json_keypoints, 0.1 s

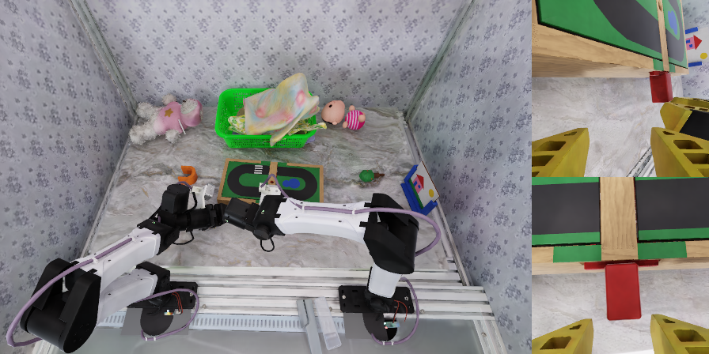R 208 1 95, 56 -4 -82, -9 -100 -1, 34. L 211 113 91, 36 -80 -47, -14 -55 82, 40. Camera -171 -8 869, 56 2 -83, 3 -100 -1
{"right": {"points": [140.6, 6.2, 193.9, 210.6, 28.2, 95.2, 205.9, -25.3, 94.6]}, "left": {"points": [168.3, 209.6, 147.8, 207.1, 96.6, 115.5, 215.7, 129.6, 66.2]}}

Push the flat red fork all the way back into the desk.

{"right": {"points": [137.2, 7.6, 194.8, 203.1, 29.3, 93.4, 198.3, -23.9, 93.0]}, "left": {"points": [168.3, 209.6, 147.5, 206.8, 96.7, 115.2, 215.4, 129.4, 66.1]}}
